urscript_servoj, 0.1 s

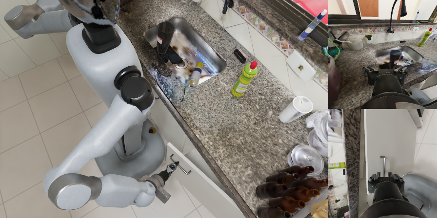R joints -151 67 58 105 105 -26 -23, 63 -408 -113, 72 18 -67, -65 -16 -75, 35. L joints 143 -54 -112 -121 -53 35 52, 292 468 196, 74 -31 -60, -35 -93 4, 102. Camera -114 -562 999, 24 38 -89, 85 -53 0
servoj([-2.6281, 1.1702, 1.0059, 1.8240, 1.8339, -0.4499, -0.3990]) # right
rq_move(168) # right
servoj([2.4955, -0.9338, -1.9612, -2.1079, -0.9228, 0.6152, 0.9080]) # left
rq_move(0) # left

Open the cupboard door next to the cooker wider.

servoj([-2.6121, 1.1616, 0.9906, 1.8191, 1.8370, -0.4386, -0.3879]) # right
rq_move(255) # right
